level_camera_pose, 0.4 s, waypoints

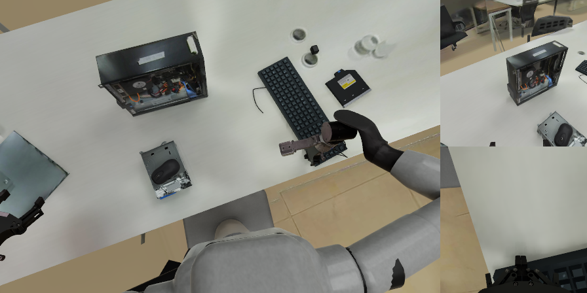R 332 988 169, -6 99 -13, -13 12 98, 0. L -420 565 2, 15 57 81, 98 3 -20, 71. Camera 1006, 0 98 21, 100 0 0
R583747292494599487487512598000 L395641251515557581598503480071

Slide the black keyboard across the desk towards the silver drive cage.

R586743293495599488488512599015
